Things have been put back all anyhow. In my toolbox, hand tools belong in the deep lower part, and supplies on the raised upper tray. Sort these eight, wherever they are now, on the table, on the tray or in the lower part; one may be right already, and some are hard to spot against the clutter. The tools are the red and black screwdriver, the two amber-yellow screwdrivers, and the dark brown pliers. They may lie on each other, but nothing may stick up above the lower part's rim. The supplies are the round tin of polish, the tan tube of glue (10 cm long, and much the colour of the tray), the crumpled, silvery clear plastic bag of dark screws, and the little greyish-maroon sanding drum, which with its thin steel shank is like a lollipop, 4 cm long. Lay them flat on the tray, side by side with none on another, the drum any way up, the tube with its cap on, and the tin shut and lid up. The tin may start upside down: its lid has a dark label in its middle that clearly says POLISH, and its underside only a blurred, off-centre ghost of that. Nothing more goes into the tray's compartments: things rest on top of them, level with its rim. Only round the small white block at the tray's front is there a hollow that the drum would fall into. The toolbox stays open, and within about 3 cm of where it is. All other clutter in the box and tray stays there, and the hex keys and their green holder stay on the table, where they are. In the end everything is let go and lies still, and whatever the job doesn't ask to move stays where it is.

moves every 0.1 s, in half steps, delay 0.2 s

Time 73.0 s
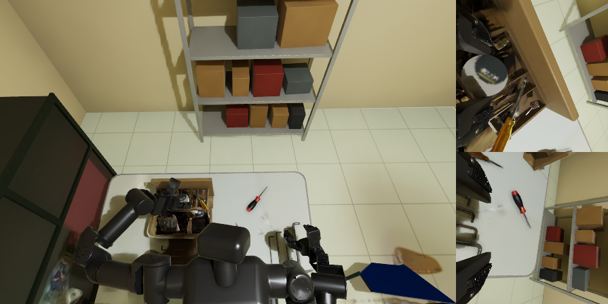C556 R573797347478555580597501526082e571757214 L434809389529584546587497450067e369742299

R473496510506498506500e524482498 L503460508495498492490
R473492512506498506500e534474499 L507458511497498490490
R482502503502498504500 L505468510499498492490
R482498505504498504500 L510472507497498492490
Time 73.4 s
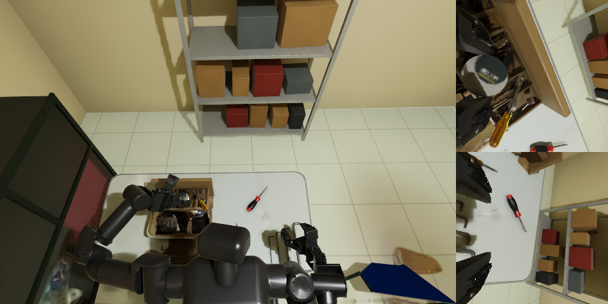C556 R568796349475551582596504527082e575754213 L434804388533585541587489451067e369741301

R477496508504498506500e526484504 L514474503493498489490
R473496512505498508500e534480505 L516470505491498487490
R473498510504496506500 L516470505491498487490
R477500506504498506500 L514474505493498489490
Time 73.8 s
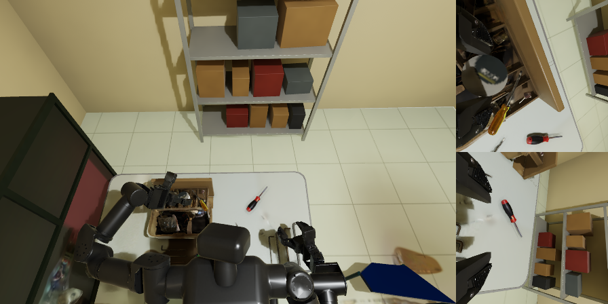C556 R564794351471547583595507529082e578752213 L437800387539585535586480453067e370741303

R477496508506498504500 L514478501493496489490
R475494510506498506500e523492508 L518478499491496487490
R473492512506498506500e529492510 L520478497491498487490
R473498510504496506500 L520476499491498487490
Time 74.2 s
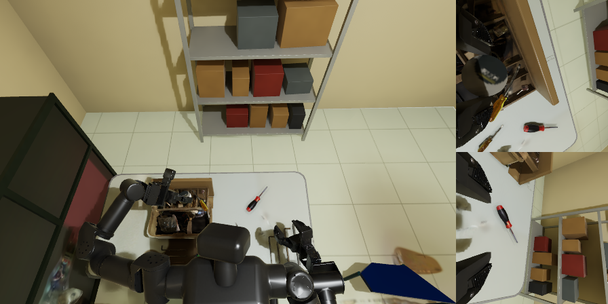C556 R559793353468543585595510531082e581751214 L440797385545584529585470456067e371741306

R477498508504498506500 L518480499493498489490
R477494510506498506500 L518480499493498489490
R475492508506498506500e512502507 L520478497491498487490e501486512
R473490508506498506500e513502509 L520476499489498487490e501484512
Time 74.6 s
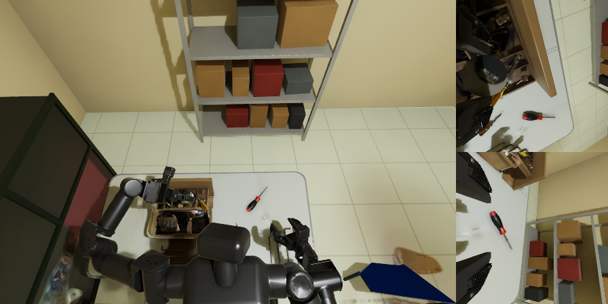C556 R554792354465539585594512533082e584751216 L444794383551583523582460459067e372741308

R473492508506498506500 L518476499489496487490
R479496506504498506500 L516480501493498489490
R477492506504498506500 L516482499493498489490
R476488504506498506500 L520480497491498487490
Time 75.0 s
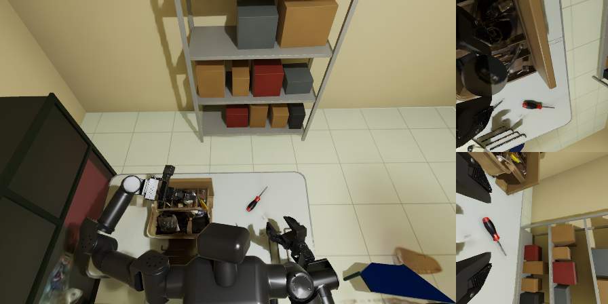C556 R549791356462534586592515535082e585752217 L448791382558580517579450464067e373739310

R472484504508498507500 L520478497489498487490
R472486504506496506500e508502507 L520478497489498487490
R478488504504496506500e512500507 L518480499493498489490
R480488503506498506500 L516482497493498491490e500486506
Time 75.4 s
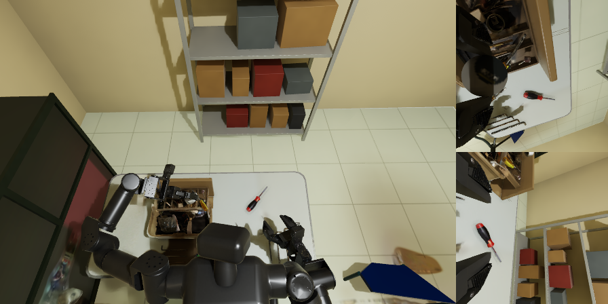C556 R544788357459529586591518537082e584754218 L452788380565575511574440469067e374739312

R476486502506500506500 L518480497491498489490e499486508
R474486500506498506500 L518478499489496487490
R474482502506498506500 L520478499489496487490
R476486500506498506500e510500505 L518482499493498489490
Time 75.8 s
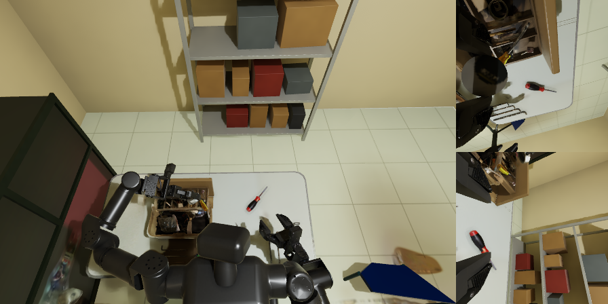C556 R539786357457524587590520539082e585754218 L455785378570571505570433475067e374738314

R476484502506498506500e510500507 L518480499493498489490
R476488500504496506500 L520478497489498487490
R476486500506498506500 L520480497489498487490
R474484500508498507500 L520480497489496487490
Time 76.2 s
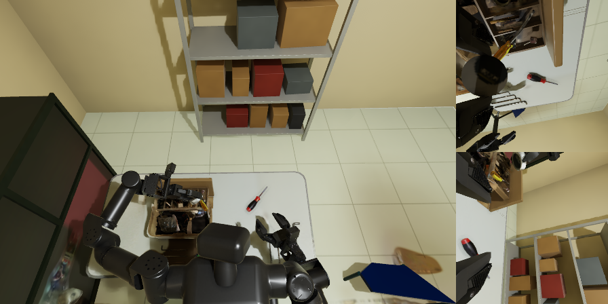C556 R534783357454519587588523541082e585755219 L459782376576565500564426481067e375738315

R476488500506498506500 L518482497491498489490
R476488502504498506500 L518482499493498489490
R476484502506498506500e507508511 L518480497491498489490e500492504
R474482502506498506500e507506511 L520478497489496487490e500490504
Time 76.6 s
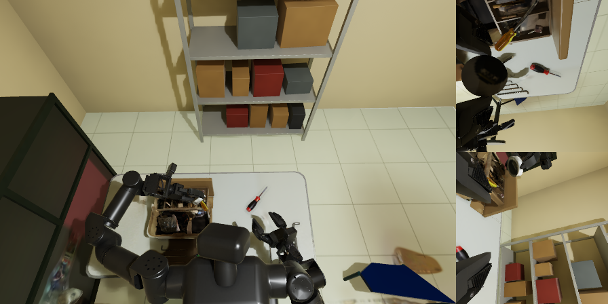C556 R529780357452514587587525544082e584757220 L463780374580559496559420488067e376739316

R474486500506496506500 L518480497489496489490
R478488500506498506500 L514482499491498489490
R478488500506498506500 L516482499491498489490
R474486500506498506500 L520480497491498487490
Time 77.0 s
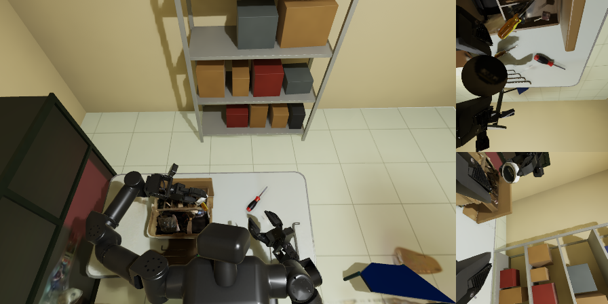C556 R525777358450508587585526546082e584759221 L466777372585552492552415496067e376738316

R474484502506496506500 L522480496489498487490
R474484502505496508500e503512512 L520480496489496487490
R478486500506498506500 L518484497491496491490e498490502
R478488500504498506500 L516484497491498489490e500488504
